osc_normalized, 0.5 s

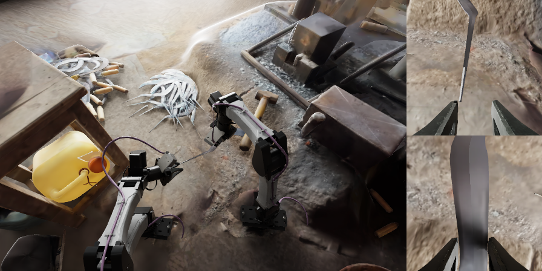R 329 -95 171, -1 4 -100, 71 71 2, 25. L 198 106 164, 35 -83 -44, -89 -44 12, 28. Camera -141 17 939, 54 -3 -84, -7 -100 -1

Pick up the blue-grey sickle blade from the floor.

[-0.006, 0.009, 0.001, 0.011, 0.000, 0.003, 1.00, -0.001, 0.001, 0.009, -0.003, -0.018, 0.003, 0.12]
